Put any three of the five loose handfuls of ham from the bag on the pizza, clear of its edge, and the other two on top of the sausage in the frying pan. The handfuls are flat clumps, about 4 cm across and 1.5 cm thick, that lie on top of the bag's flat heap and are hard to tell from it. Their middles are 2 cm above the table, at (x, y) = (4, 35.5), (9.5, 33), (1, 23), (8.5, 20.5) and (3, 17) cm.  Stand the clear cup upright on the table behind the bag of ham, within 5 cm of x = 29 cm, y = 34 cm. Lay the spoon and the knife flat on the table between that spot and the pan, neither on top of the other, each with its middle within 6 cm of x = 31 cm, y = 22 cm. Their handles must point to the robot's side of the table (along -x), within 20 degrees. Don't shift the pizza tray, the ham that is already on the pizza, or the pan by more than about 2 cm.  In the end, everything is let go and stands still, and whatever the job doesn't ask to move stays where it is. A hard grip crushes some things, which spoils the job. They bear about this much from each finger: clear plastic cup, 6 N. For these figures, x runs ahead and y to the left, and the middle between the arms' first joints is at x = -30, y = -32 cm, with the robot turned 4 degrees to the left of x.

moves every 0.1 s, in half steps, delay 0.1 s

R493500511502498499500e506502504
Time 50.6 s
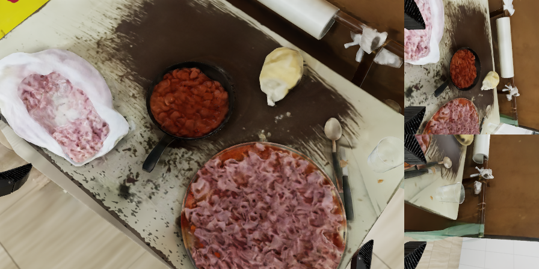C568 R591695273534529589593502464106e530684142 L423660312565559548561497421105e376659214

R479500542505492502500e524506515
R460502578510484503500e551510531
R446504606511480502500e575510544
R441516614510478503500e591504555
R448528610507480502500e602496559
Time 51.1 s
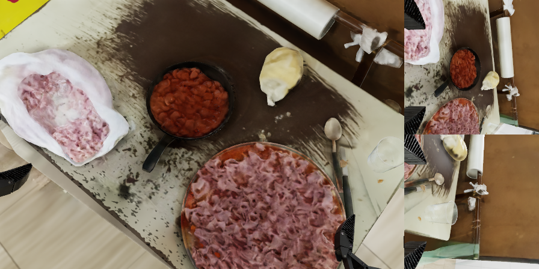C568 R583696290524523594596507474106e540685148 L423660312565559548561497421105e376659214

R472544595502486499500e607486562
R503560575495492498500e607476562
R542566553491498493500e600466556
R575560531490506489500e589462547
R592552514490510489500e573462538
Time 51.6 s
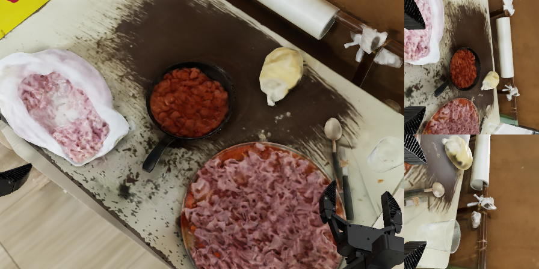C568 R583709309518524595598507480106e565681162 L423660312565559548561497421105e376659214

R584536504492510490500e554468527
R559520500495508493500e533478516
R523506500e513490508
R504502501
hold
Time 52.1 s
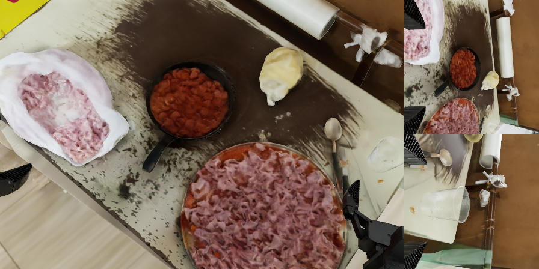C568 R597716309525528593597500474106e575675167 L423660312565559548561497421105e375659214

hold
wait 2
R503498501500500500465 L503520509496502506460
R502498499500500500465 L505540521494504513460
R502500499500500500470 L511580538482512532460
R500500500500500500485 L516610552472518546466
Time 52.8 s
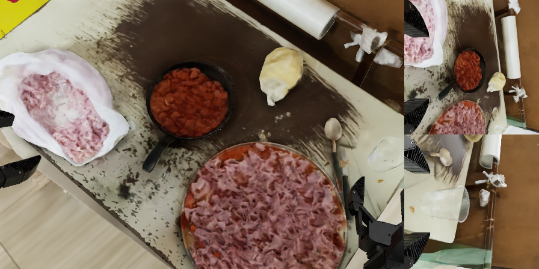C568 R598716309525528593596500474080e575675167 L424666316561565545560500420080e373655220

L521628554466522559483
L519636553461524565492
L517632549464524561500
L511626549467520556500
L503596533477512538500e566360638
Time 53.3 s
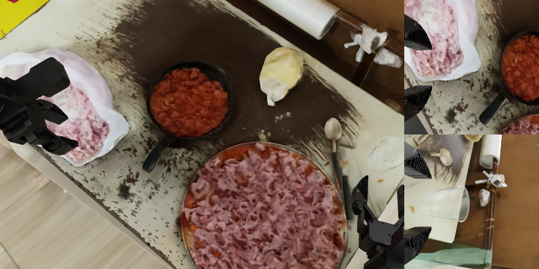C568 R598716309525528593596500474072e575675167 L429697330525596513542501409054e369629260

L489566529488504527500e566376596
L488536513495500515500
L487514500496500508500
L495504498
hold
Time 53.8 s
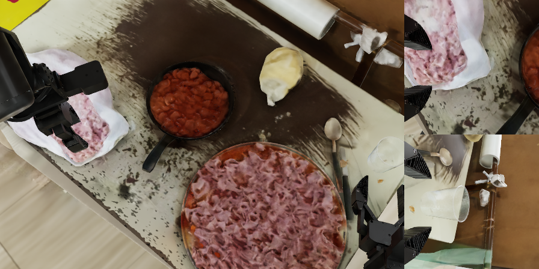C568 R598716309525528593596500474072e575675167 L429708334510599504539500408054e380609279

hold
hold
R507508519 L503518501
R514514540 L504536501
R520516563 L502556499
R523518577 L502566499
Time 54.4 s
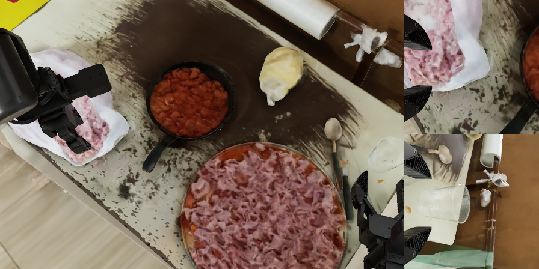C568 R599718315525528593597500474072e574675172 L430713335510599505539500408054e382609280

R520514563500500500495 L499554498498500501495
R515510543499500498495 L497540499498500501495
R509504520499500498495 L498518501500500500495
R500500506500500500495 L499506498500500500495
R500500500500500500495 L499502498500500500495
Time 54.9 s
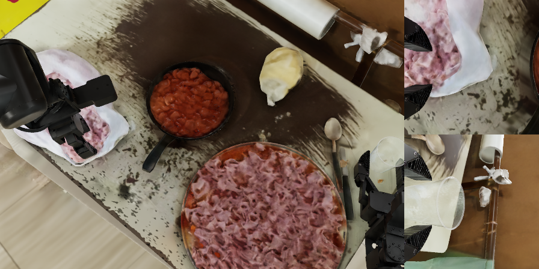C568 R602721326525528593597500474067e571675186 L431723335510599504539500408049e386608284

R500502500500500500495 L501502497500500500495
R502502499500500500495 L501500497500500500495
R500500500500500500495 L501500497500500500495
R500500500500500500495 L500500500500500500495
R500500500500500500495 L499500498500500500495
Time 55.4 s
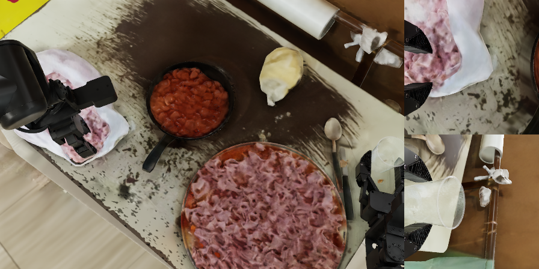C568 R602721326525528593597500474060e571675186 L431723335510599504539500408043e386609284

R500500500500500500495 L499500498500500500495
R500500500500500500495 L500500500500500500495
R500500500500500500508 L500500500500500500495
L500500500500500500495
R502492499 L500480500500500500508
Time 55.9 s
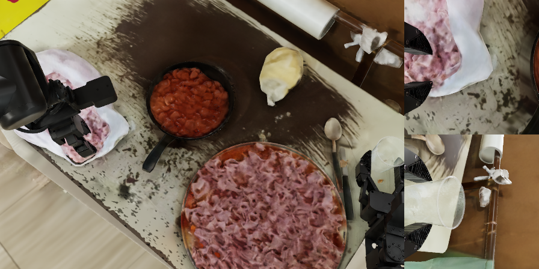C568 R602721326525528593597500474060e571675186 L431723335510599504539500408039e385608284

R502482499 L500458500
R500470500 L523438500
R500462500 L545432497
R488462496500494500500 L590440489
R475464494500488500500 L621452483
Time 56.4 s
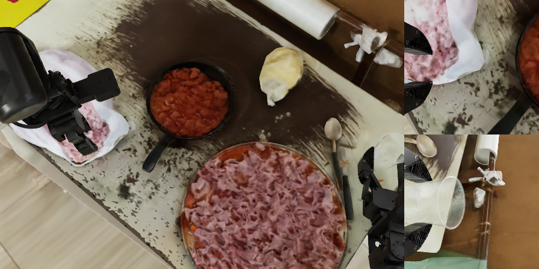C568 R601715326524528593597500475060e573674184 L436712332510599504540499408039e386606284

R454472489500482500500 L635470473
R436476487500478500500 L634484472
R422486483500472500500 L637494473
R417488483500468500500 L639498472
R419494480500468500500 L639504472
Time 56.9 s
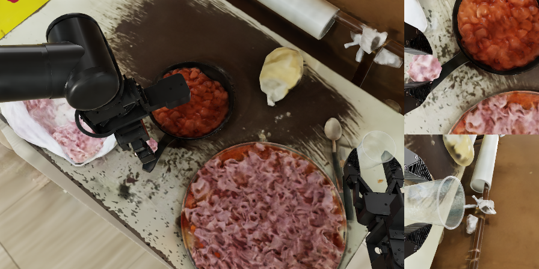C568 R587708323505527596600500495060e578672178 L471705325510599504540500408039e409596295

R417496481499468498500 L639508472e618508526
R417500481499466498500 L639512472e619516519
R417498483500466500500 L642516469
R424496484500472500500 L640524470
R425496486499474498500 L634530472
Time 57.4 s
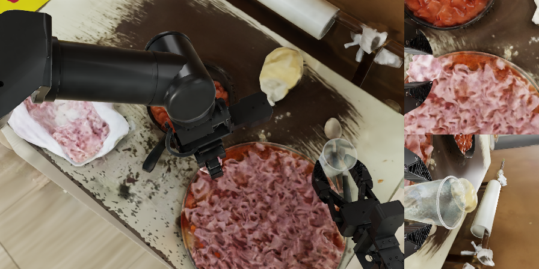C568 R565707319477528593597501524060e581670175 L506708317510599504539500408039e439598300

R434498487499480498500 L603538479
R447500489502484499500 L576544486
R463502492502490499500 L534546494
R475502496500494500500 L511542496
R484500497 L501524504
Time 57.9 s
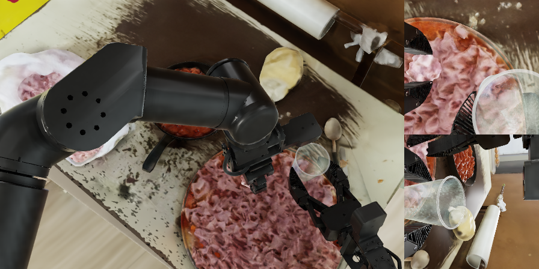C568 R552707316464527589593500538060e581670175 L525718312510599504539500408039e459605298

R493502498 L503508501e501516502
L505500502e498510501
hold
hold
hold
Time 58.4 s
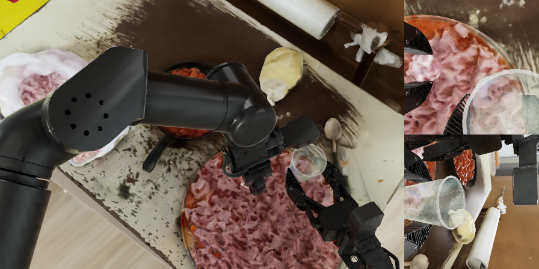C568 R551707316463527589592500539060e581670175 L525720312510599504539500408039e459608298

L501500502500500500515
L501500502500500500515
L500500500500500500512
L501500497500500500505
hold
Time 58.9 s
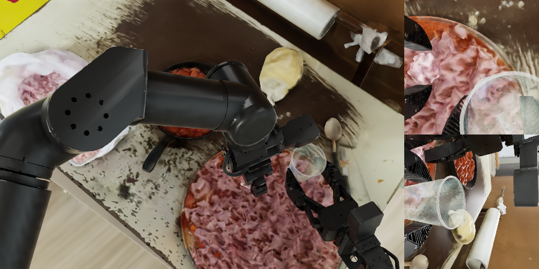C568 R551707316463527589592500539060e581670175 L525720313510599504539500408053e459607298

hold
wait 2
R492500501 L500480500
R484500502 L500462500
R470500504 L500424506508506476527
R461500503 L498400507515512452527
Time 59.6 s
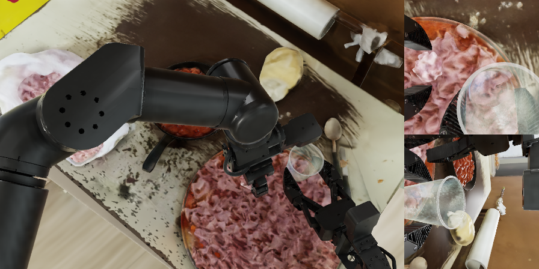C568 R549707316463527589592500539060e580671176 L525715312513599505538500408056e454606298

R447500506 L493390505518516438521
R439502507 L498394494521518433508
R441500506 L497408492516514443500
R451500505 L498418494513512453500
R467500503 L511446500510508469500
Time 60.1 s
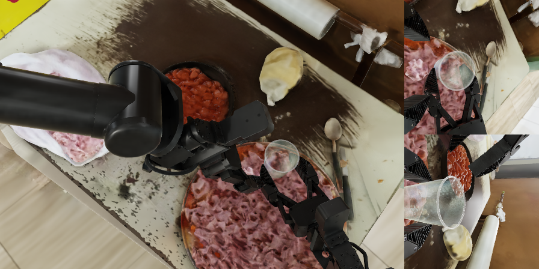C568 R536707318463527589592500539060e576673178 L525691313560578515525499403080e414603299

R475500502 L513478502505504483500
R488502502 L511496500500502494500
R494500500
L499500504
hold
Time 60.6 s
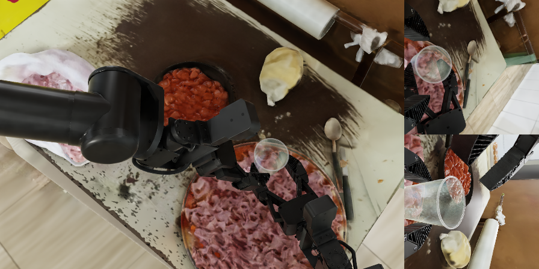C568 R532706319462527589592500539060e575674179 L527686314569571515522500402080e408606297

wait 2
L510510505
L520522510
L531536510
L534542511
L531540508501500502495
L525534506501500502495
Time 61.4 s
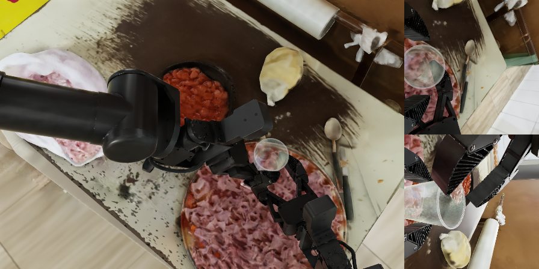C568 R532706319462527589592500539060e575674179 L534692316569570516523500403080e414608299

L514518504500500500495
L503506501500500500495
L498502501502500499495
L498500501502500499495
L497502499500500500495
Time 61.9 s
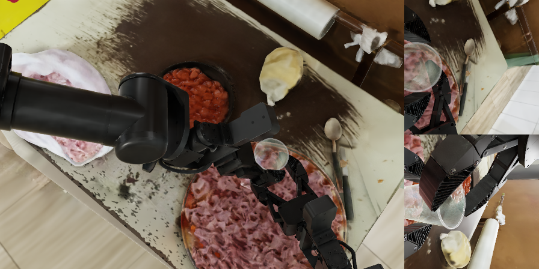C568 R532706319462527589592500539060e575674179 L536695317569570516523500403073e418609300

L500502500501500502495
L500502500501502502495
L499502498500502500495
L500500500500500500495
L500500500500500500495
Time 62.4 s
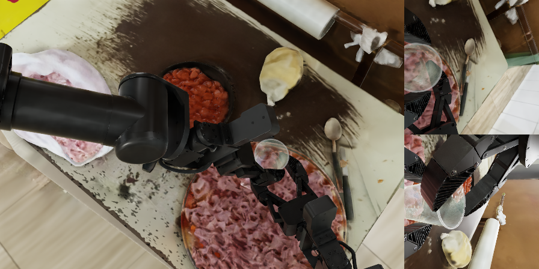C568 R532707319463528589592500539060e575674179 L536695317569570516522500402069e418609300

L500500500500500500508
R500498500500500500516
R500500500500500500516
R500500500500500500513
R503502501500500500505
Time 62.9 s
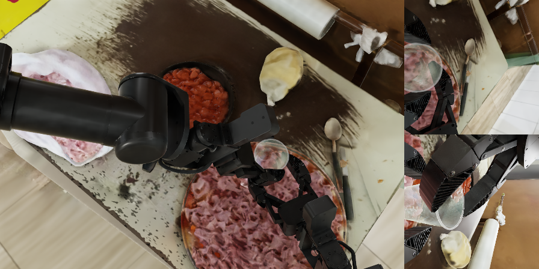C568 R532706319462527589592500539072e575674179 L536695317569570516522500403069e418609300

hold
hold
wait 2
R505500490 L484498514500496500500
R509500478 L468498530500494500500
R520502461496502499500 L435496563500484500500
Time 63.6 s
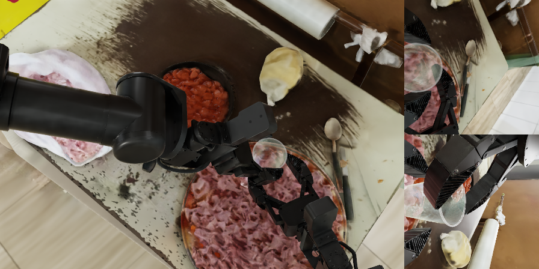C568 R532706318462527589592500539075e576673178 L534695318569570517523500403069e416609300

R527502450493504498500 L414494586500476500500
R550502448480508497500 L399494597500472500500
R569504450469512496500 L396494601500468500500
R588494462461518492500 L392494604500464500500
R598492472457520492500 L394496603500462500500
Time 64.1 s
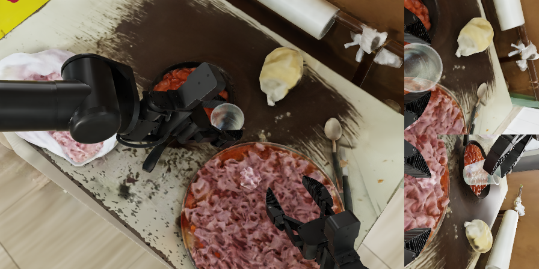C568 R544709305469545584595506532075e583668171 L511694340563571531545500411069e401610294

R600486482457520492500 L392496604500462500500
R603490487454520491500 L392498604500460500500
R601492492455520493500 L391498604502458499500
R605492497457520492500 L394500601502458499500
R592500501466516493500 L392502602500458500500
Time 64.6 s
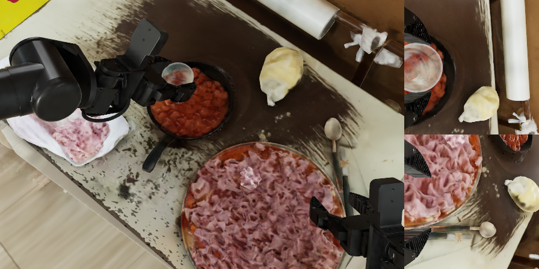C568 R568711298486579560599509511075e589659183 L484694366549570552573500431069e392612289

R577502507475514496500 L392504602500460500500
R549512506482510498500e514456540 L390506603500460500500
R526516508489504500500e513462525 L389508601500462500500
R518512502495502498500 L394510601501464502500
R508506499 L394514601501466502500
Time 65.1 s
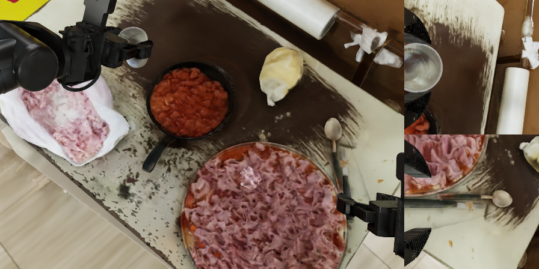C568 R582713299493589546600508501075e591650196 L457696391528571565592500460069e394613290

L396526596500470500500e543524525
Re512482498 L395536592500472500500e554534527
Re514478497 L426550560500478500500
R510502499 L455556535501486502500
L479552514501494502500
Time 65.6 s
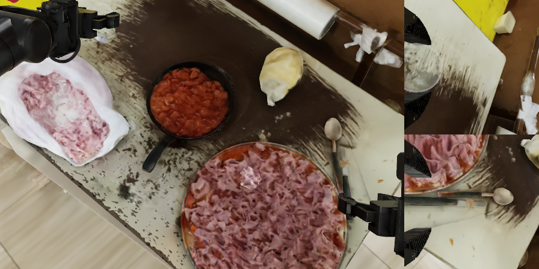C568 R582714299493589545600507501075e592648196 L435703412513570570598499482069e405619296

L489540506
L496522499500498500519
Re509486497 L498508501500500500519
Re508488497 L497502499498500501515
R504500499 L498500501500500500506
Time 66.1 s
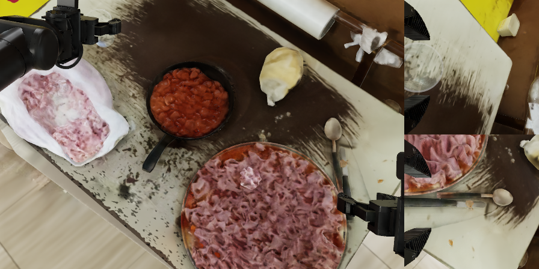C568 R582714299493589545600508501075e593647196 L434710413511570570599500484084e409623297

hold
hold
hold
hold
hold
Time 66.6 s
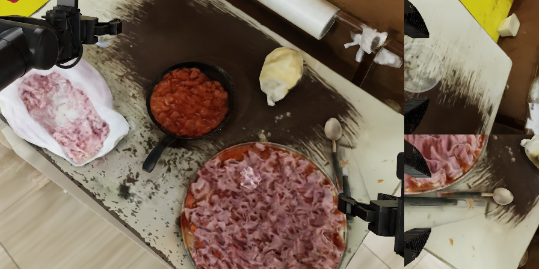C568 R582714299493589545600507501075e593646196 L434710413512570570599500484087e409623297

hold
hold
hold
R500500500500500500460 L499486485
R500500500500500500460 L496472472
R500500500500500500461 L492452454496500499500
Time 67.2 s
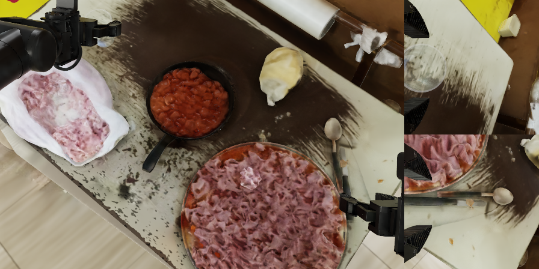C568 R582714299493589545600507501058e594646196 L433709411511571570599501484087e406621296

R500500500500500500480 L491442439492502501500
R500500500500500500491 L469452420476508504464
Re508486499 L448468402460512508464
Re508484499 L429484400453512510470
R506502498 L420498401447514512487
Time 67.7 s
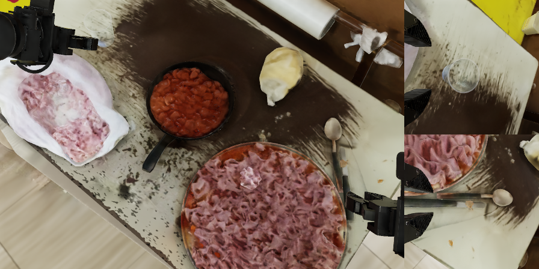C568 R582714299493589545600508501029e594645196 L423701389511586551597501477060e392613289

L417512409450512514500
L422520417456510513500
L444530443472506510500
L465532472485502505500
L485522486492500503500
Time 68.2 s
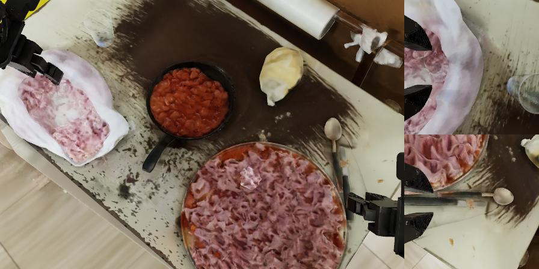C568 R582714299493589545600507501029e594644196 L407706369506599516594500467052e397609292

L492508496
hold
hold
hold
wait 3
R496496518501500497488 L500506500
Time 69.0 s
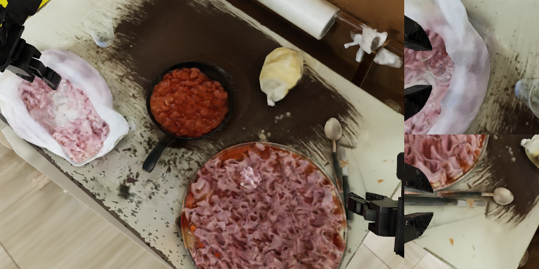C568 R582714299493589545600507501029e594644197 L405708368505599514595500467052e399610293

R492494537501500497488 L501514502
R480494575504498494491 L502528506
R475496602505498490500 L502538506
R467508618505498490500 L499544503
R471520623507498489500 L499546503
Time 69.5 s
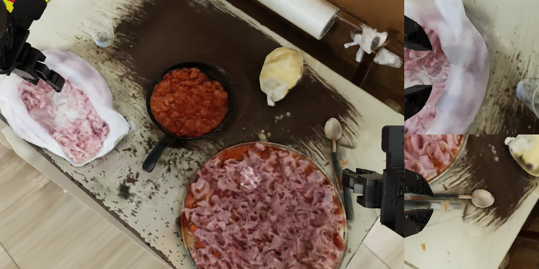C568 R579713316498588548600502501018e587642209 L406714369505599514595500467052e401613294

R485540588503500490500 L499538503
R493554558 L499530503
R501550532 L499522503
R500536519 L499518503
R501518508499500498482 L498510501500500500460
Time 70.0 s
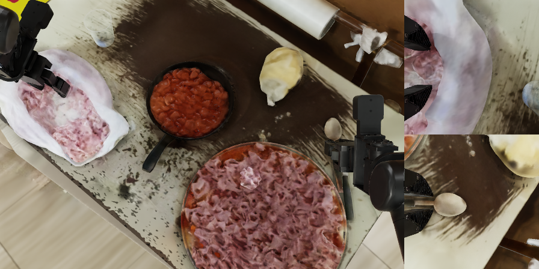C568 R576723334502587550600497501018e572640226 L406722370505599513595500468052e405617296

R501506502499500498482 L500504500500500500460
R498500501500500500489 L500502500500500500460
R498500501500500500494 L500502500500502500464
R498500501500498500494 L500502500500502500464
R498500501500498500494 L498502501500500500464
